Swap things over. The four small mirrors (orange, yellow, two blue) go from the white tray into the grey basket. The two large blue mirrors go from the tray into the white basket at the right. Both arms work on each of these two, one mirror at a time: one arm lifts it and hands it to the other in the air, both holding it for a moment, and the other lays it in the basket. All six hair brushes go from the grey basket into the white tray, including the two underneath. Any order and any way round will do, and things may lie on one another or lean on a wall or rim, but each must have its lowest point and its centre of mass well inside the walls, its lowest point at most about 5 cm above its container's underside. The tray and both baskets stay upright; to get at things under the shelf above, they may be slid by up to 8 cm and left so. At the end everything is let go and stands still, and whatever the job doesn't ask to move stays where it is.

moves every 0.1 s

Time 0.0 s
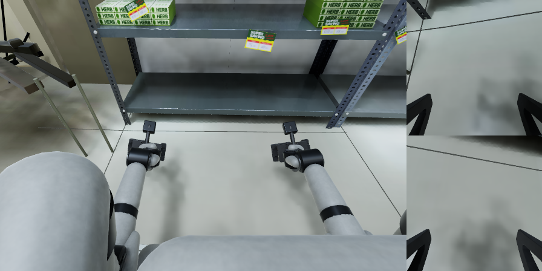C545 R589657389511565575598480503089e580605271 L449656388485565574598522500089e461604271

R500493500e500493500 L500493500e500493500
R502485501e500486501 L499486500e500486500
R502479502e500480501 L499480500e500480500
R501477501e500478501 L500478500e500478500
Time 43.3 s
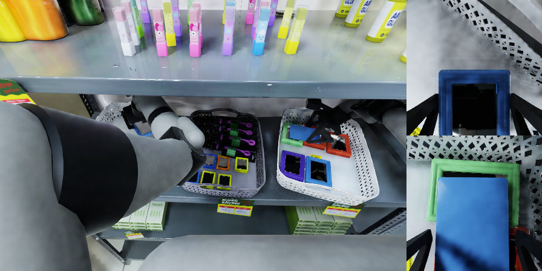C546 R595631380453587517533500594086e605567283 L442628392476591535583500555073e488569306

L499494503
L499494503
L500496502
L500498501
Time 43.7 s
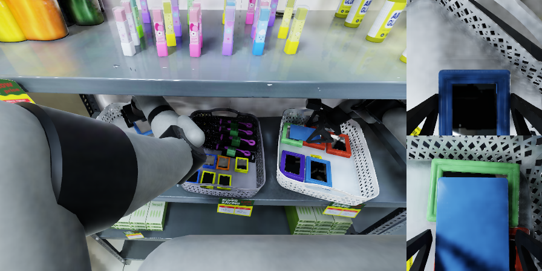C546 R595631380453587517533500594086e605567283 L442627392476590536584500555073e489569306

hold
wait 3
R500488500 L502491501505500495490
R500477500 L504483502510500489490
R492473498500500505500 L508477502515502485490
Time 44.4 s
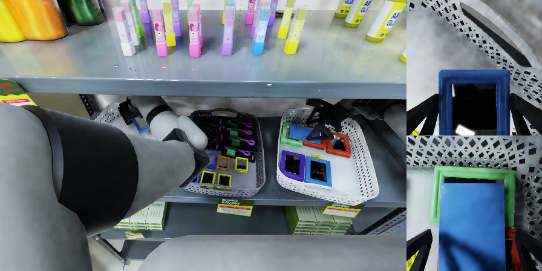C546 R593627381452586517533500594086e606566282 L442621394485587547583486554073e490571305

R487477496499502509500 L515478503518504483490
R472482491496504516500 L521484502518507483490
R462483489495506522500 L525486502517509484490
R456485486493506524500 L530485502517512484490
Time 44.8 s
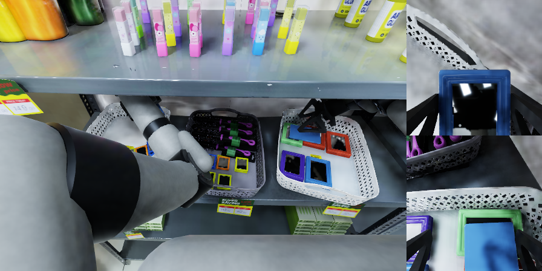C546 R580617379434573517538512592086e607567280 L452611397510572569581454536073e491579300

R456485486493507524500 L529483500517512484490
R456482488494507524500 L531484497516514485490
R456482489494506525500 L533486494515515485490
R454484488493506525500 L535487490515516484490
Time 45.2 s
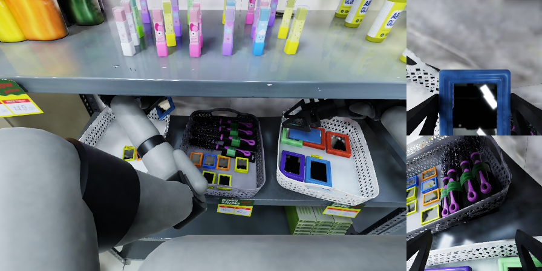C546 R563609374415549519539533586086e606575276 L465602397538547579573432506073e489588294

R452484488493506525500 L535488487514516484490
R453483488493506525500 L537489482513517484490
R455483488493506526500 L538489479512517485490
R456484487493506526500 L538489474511518485490
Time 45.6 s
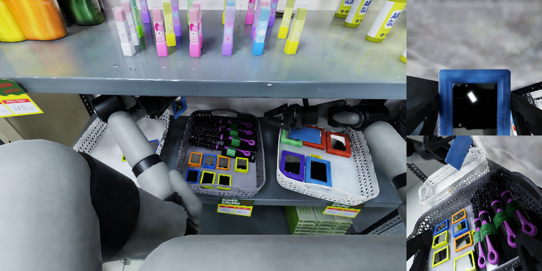C546 R544602370405520524531553579086e599587271 L479596391564520574554420475073e486595287

R456485487492505525500e474532485 L539490472511518484490
R458485487492505525500e470531484 L538490468511519484490
R460485487492506525500 L539489466511519484490e490517476
R461486485491506526500 L537488464511519484490
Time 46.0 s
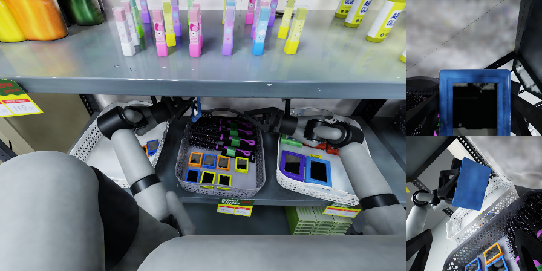C546 R527596365405491531516569570086e587599265 L495590379583492555525417450073e483602279

R464488485490506525500 L537488463510518484490
R471489488491505521500 L530492469508515488490
R478490491493504517500 L523492475506512490490
R488494494496502509500 L511497487503506495490
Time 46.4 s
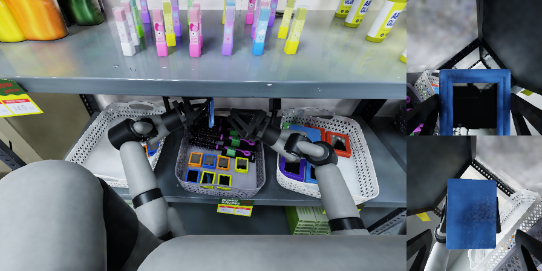C546 R518592362412473539503578562086e574607259 L505586369589474538502421439073e482605273

R496497497499501504500 L505499495
L501501498
R501498500 L501501498
R501498500 L501501498
R501498500 L501501498
L501501498
L501500498
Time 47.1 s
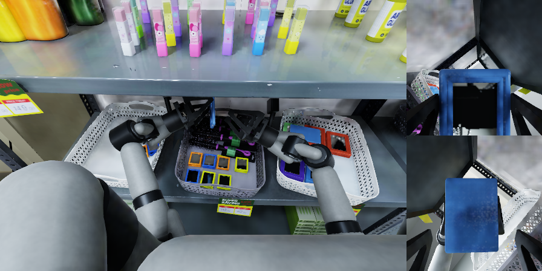C546 R516592361413471539501579561086e572608258 L506586368589472536500421438073e482605272

R500498500
R500498500
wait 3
R492498500
R485498501500499501500
R482498500
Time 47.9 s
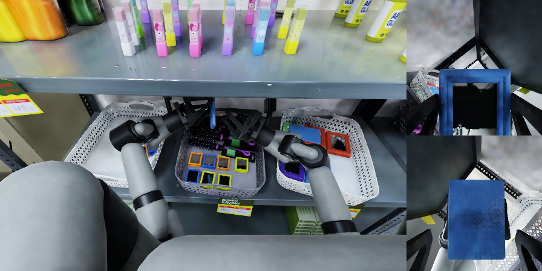C546 R514590361413468539499579562086e571608258 L506586368589472536500421438073e482605272

R486499501500499500500
R491500502
R492501502
R492502502
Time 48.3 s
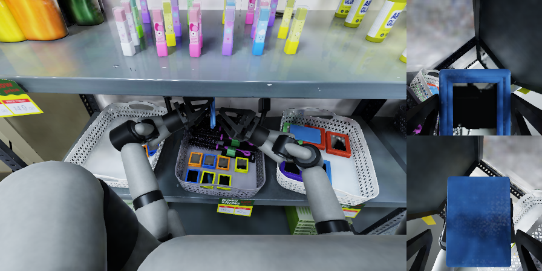C546 R510590360413467538497578562086e569608258 L506586368589472536500421438073e482605272

R491502501499500500500
R491502501
R492502501
R494502501500500499468
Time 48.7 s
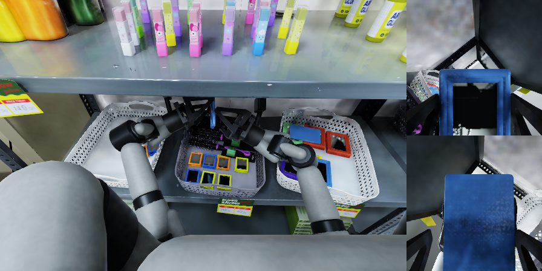C546 R507590361414467538497578562081e567609259 L506585368589472535500422438073e482605272

R497501501500500499468
R498501500499499499479 L499502502
R498500499499499499482 L499502502
R498501499500499499482
R498502499499499499482
R498501499
R498501499
R498501499
R498501499
hold
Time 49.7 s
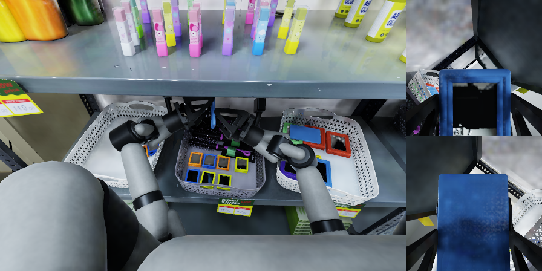C546 R507591361414468539498579562073e567609259 L506585367589471535499421438073e482605272

hold
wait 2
L500499500500500500518
L500499500500500500518
L500499500500500500515
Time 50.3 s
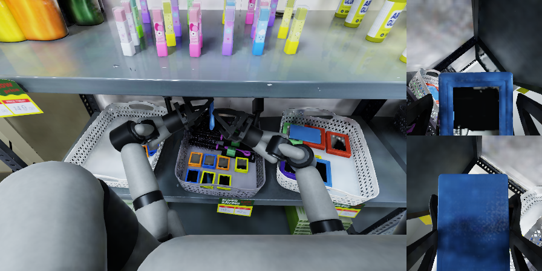C546 R506591360413468537497579561073e567609259 L506586367589471535499421438087e482605272

R503499502
R503498502
R502498502
hold
L488500500
L476500500500500501500
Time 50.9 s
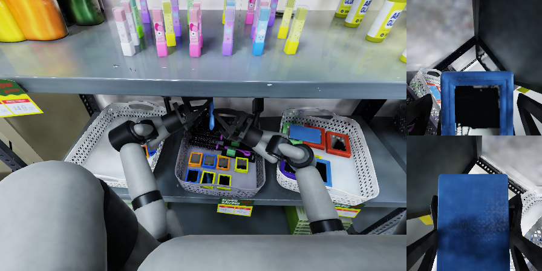C546 R506591360413468537497579561073e568608259 L504586368589472536500421438088e479605272

R510503497503499495490 L469507498503501510500
R520507494505498490490 L472512495506504518500
R535513490507497481490 L470517495508505523500e440493494
R543515487509495476490 L469520495508505525500e438488493
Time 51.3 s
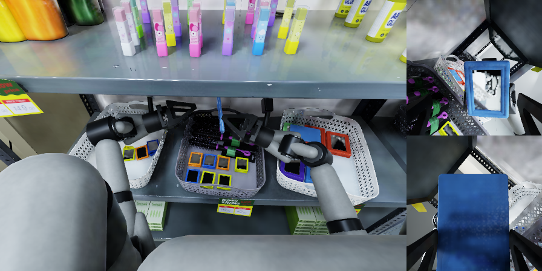C546 R512594359409477535505576565073e574607258 L494591366594488531512427433088e465605271

R547516485509494474490 L468521495507506526500
R547517485508494473490 L469521495507506526500
R547517484508493473490 L468521495508506526500
R547517484507493473490 L468521494507507525500
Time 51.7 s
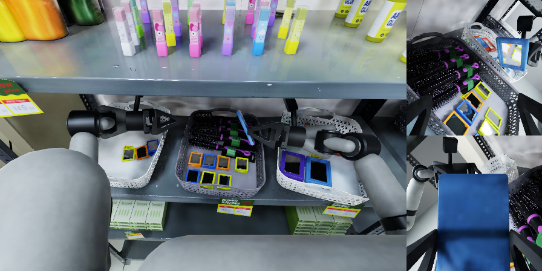C546 R534601353404511525527560576073e596596256 L479601364594523524533445424088e443598268

R548517486507494473490 L468521494507508525500e455472492
R547517485507494474490 L466520495507508525500e456469493
R547520485507493474490 L463522497507507525484
R546525484505493474490 L463523498507506525484
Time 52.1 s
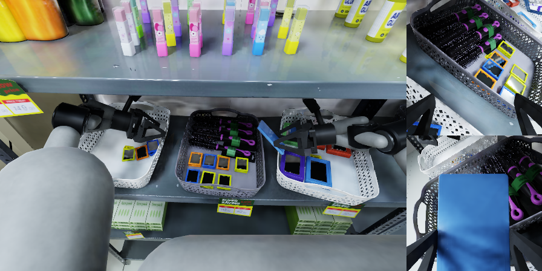C546 R553607349412543522539538584073e609584252 L466610363584552518540466415077e429588265

R545526485504492474490 L466525496507507525491
R544524486505492474490 L467526495507508525500e476474493
R543524487505492473490 L468530495506508524500e478475493
R541526486504492474490 L467532494506508524500
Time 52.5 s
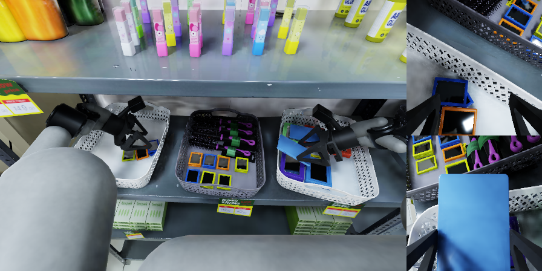C546 R572616346432570520541515590073e617574248 L454620361564575517538489408071e421580263

R537527486503491475490 L472526497506507520500
R535527487503491476490 L481522496504506515500
R522524490501493484490 L490513497502503508500
R511521493500496491490 L495505498
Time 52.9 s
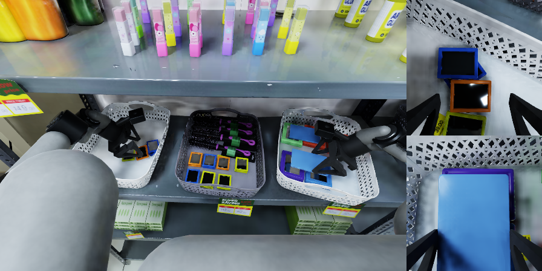C546 R583625343451585518534500594073e620568245 L447627361551585517533499406071e418577261

R504518497500498496490
R502518497
R501511498500499499515
R501501500501499499515
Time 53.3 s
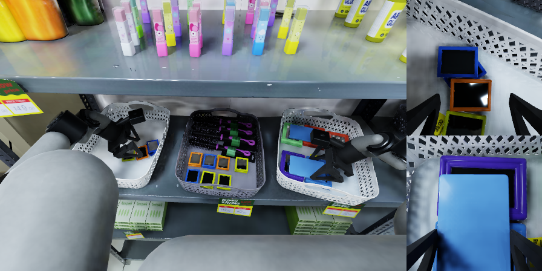C546 R584631341453586517533499595078e620568246 L447627360550585517533500406071e418577261

R501501499499500500514
hold
hold
hold
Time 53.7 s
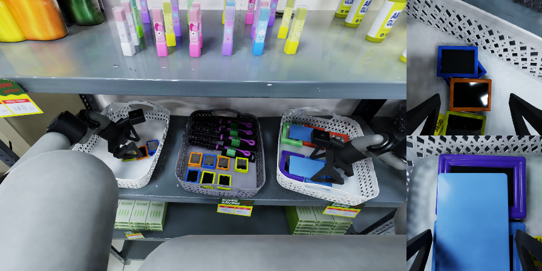C546 R584631341453587517533500594086e620568246 L447628360550585517533500406071e419577261

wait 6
L501507503500501500500
L501514506500502500500
L500516504
L501509504
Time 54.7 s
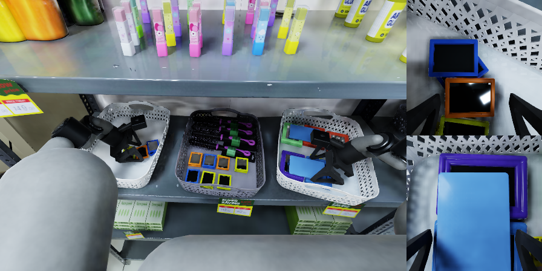C546 R584631341453587517533500595086e620568246 L447634361550585516531499405071e420579262

L501507504
L501510502
L501507502
L500503502
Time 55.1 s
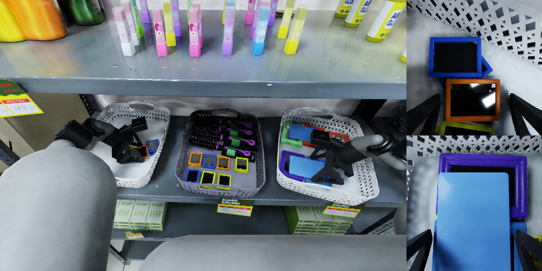C546 R584631341453587517533500595086e620568246 L447636362550585517531500405071e421580263

L500503500500500500463
L500501500500500500463
L500501500499500500475
L500502499499500500484
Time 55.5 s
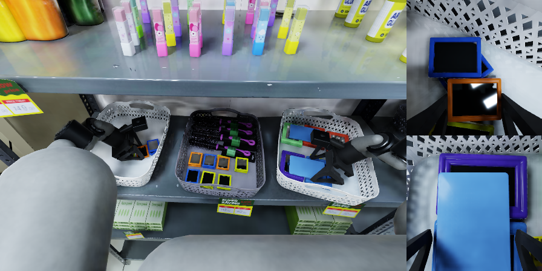C546 R584631341453587517533500595086e620568246 L447636362550585517531501405052e421580263

L501502499499500500484
L501501499499500500484
L500492499
L500483499
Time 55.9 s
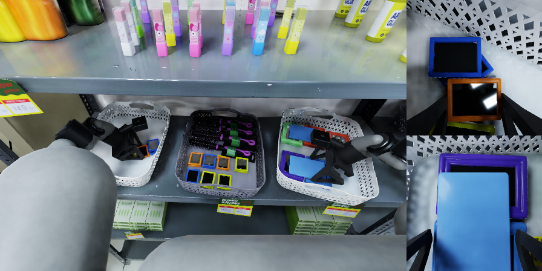C546 R584631341453587517533500595086e620568246 L447636362550585517531500405052e421579263

L501475500
L501471501
L500480501
L500490500
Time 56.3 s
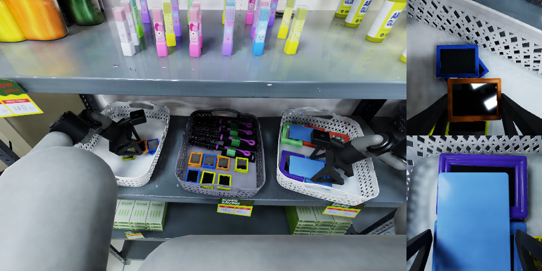C546 R584631341453587517533500595086e620568246 L447629362550585517531501405052e419577263

L501494500
L501494500
L501494500
L501494501
L501495501
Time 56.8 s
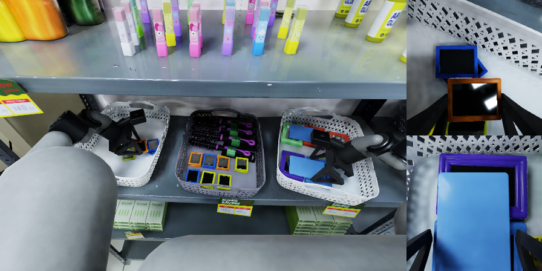C546 R584631341453587517533500595086e620568246 L447629362550585516531500405052e419577263

L500497500
L500498500
hold
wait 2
R500488500 L509488503500502498490
